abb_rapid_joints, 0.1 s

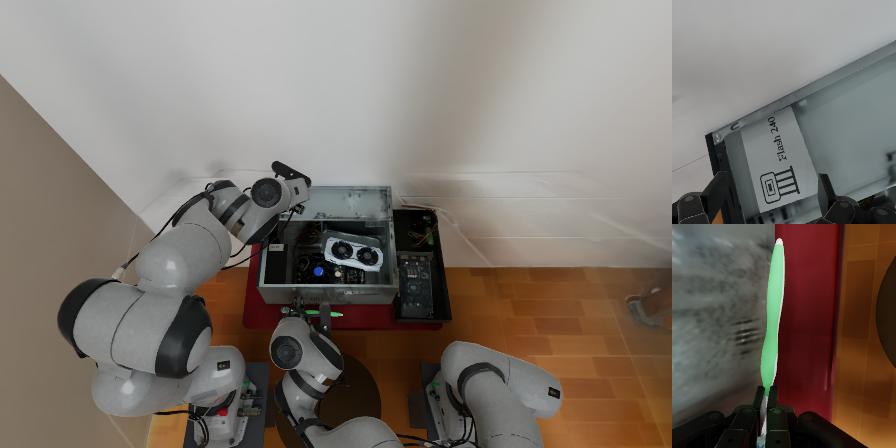R joints -20 -52 102 -139 44 148 140, 207 122 104, 47 0 -88, -88 0 -47, 7. L joints 11 -8 -29 -145 23 164 -12, 537 180 217, 48 1 -88, -40 -89 -23, 77. Camera -89 17 1222, 48 0 -88, 0 -100 0
T_ROB_R: MoveAbsJ [-20.1,-51.9,102.0,-139.2,43.6,147.6,140.4], vmax, fine, tool0;
T_ROB_R: g_MoveTo 6.7;
T_ROB_L: MoveAbsJ [11.2,-7.5,-29.3,-144.8,22.8,163.8,-12.3], vmax, fine, tool0;
T_ROB_L: g_MoveTo 76.7;

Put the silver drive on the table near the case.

T_ROB_R: g_MoveTo 0.0;
T_ROB_L: MoveAbsJ [14.2,0.0,-30.6,-139.5,30.0,166.2,-34.1], vmax, fine, tool0;
T_ROB_L: g_MoveTo 76.8;
